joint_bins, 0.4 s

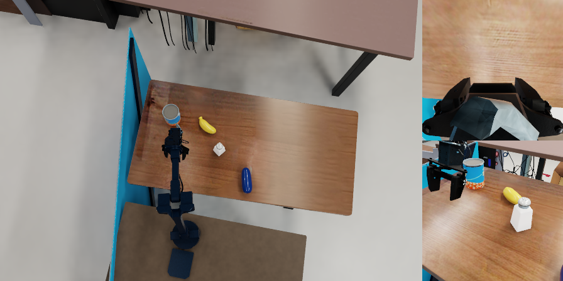R joints 16 14 8 7 83 10, 281 101 79, -30 6 -95, 6 -99 -8, 56. Camera 33 -93 1284, 27 6 -96, 19 -98 0

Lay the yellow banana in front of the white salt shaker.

114 147 98 115 127 60 255
